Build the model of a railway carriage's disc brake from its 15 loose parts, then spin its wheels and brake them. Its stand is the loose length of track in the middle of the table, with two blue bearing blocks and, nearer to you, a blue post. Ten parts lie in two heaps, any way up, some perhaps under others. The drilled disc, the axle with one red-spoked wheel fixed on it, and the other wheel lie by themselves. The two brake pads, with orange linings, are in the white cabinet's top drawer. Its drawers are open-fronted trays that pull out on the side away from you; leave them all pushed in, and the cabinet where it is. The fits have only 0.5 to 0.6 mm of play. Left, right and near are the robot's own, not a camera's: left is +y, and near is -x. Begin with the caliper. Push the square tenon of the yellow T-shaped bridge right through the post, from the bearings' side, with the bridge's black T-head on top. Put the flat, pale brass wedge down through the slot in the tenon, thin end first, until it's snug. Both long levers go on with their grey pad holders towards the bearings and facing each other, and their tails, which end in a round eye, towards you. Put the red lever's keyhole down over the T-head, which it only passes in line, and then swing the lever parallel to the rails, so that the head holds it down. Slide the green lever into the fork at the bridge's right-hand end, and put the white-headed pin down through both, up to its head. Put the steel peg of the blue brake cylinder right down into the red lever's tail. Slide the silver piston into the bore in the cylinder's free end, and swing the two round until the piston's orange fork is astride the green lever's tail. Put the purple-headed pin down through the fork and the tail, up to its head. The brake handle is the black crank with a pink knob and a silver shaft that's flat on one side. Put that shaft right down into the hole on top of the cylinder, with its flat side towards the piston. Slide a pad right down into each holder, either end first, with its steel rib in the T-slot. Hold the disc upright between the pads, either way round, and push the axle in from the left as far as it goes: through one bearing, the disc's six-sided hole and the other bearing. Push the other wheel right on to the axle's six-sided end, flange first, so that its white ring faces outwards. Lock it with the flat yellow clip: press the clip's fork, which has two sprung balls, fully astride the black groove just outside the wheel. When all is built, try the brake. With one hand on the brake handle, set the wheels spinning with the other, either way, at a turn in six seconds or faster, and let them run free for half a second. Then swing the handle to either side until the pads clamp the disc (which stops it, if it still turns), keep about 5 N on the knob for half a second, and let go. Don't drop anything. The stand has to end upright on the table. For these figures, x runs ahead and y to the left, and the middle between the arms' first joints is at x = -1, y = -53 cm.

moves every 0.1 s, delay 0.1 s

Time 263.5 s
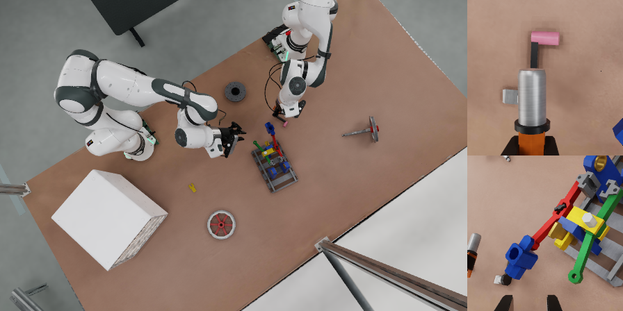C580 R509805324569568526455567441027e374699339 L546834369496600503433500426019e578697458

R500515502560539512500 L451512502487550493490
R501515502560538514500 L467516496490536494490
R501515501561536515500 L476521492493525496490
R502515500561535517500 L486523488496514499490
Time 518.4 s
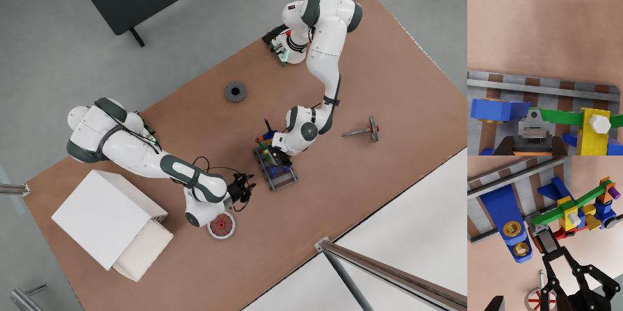C580 R521798273564562546474461588040e391701301 L551825301479597489450499587030e586714417

L501500498
hold
hold
hold
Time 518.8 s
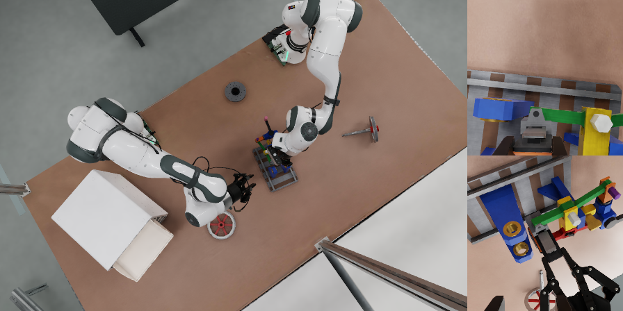C580 R521798273564562546474461588040e391701301 L551825300479597488450500587030e586714417

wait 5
L500501500
L500502500
L499504500
L499506500500501499490
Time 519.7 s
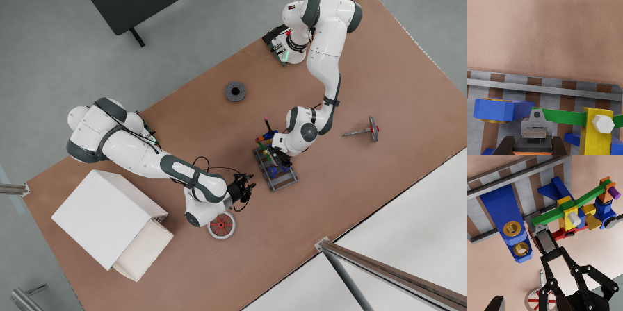C580 R521798273564562546474461588040e391701301 L551826300479597489450500587030e586715416

L500508500500503499490
L501509499500505499490
L501508499500505500490
L501509499500507500490
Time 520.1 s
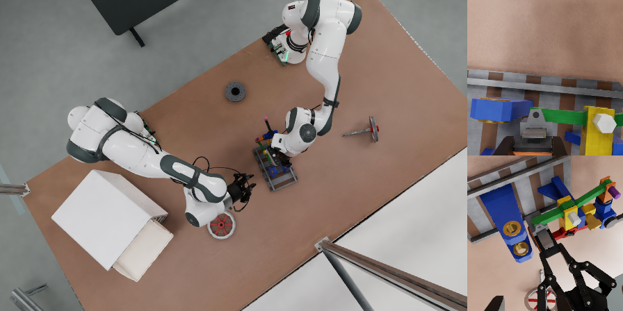C580 R521798273564562546474461588040e391701301 L551828300480597490452500588030e586716415

L502509499500508500490
L502508500500507501490
L502509500500505501490
L502509500500504501490
